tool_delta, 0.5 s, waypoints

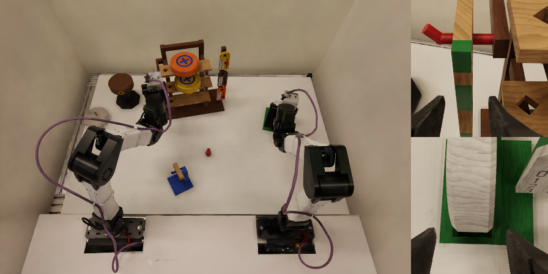R 312 865 596, 19 48 86, 97 1 -22, 52. L -191 752 668, -20 -1 98, 98 -1 20, 34. Camera 964, 1 86 50, 100 -1 0

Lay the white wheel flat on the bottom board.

R504501526498499501501 L498501501500500500501
